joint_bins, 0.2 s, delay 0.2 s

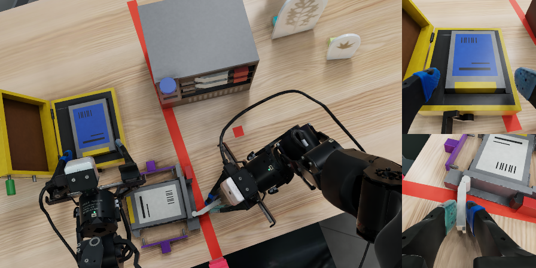R joints 27 16 -71 22 -31 32 66, 174 -34 17, -18 87 -47, 98 21 1, 8. L joints 1 -15 25 61 -22 8 -16, 337 126 59, 92 -12 -37, -13 -99 1, 82. Camera 137 -2 817, 21 -8 -98, -35 -94 0

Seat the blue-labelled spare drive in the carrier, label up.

128 128 128 128 128 128 128 0 129 128 127 130 127 128 127 78
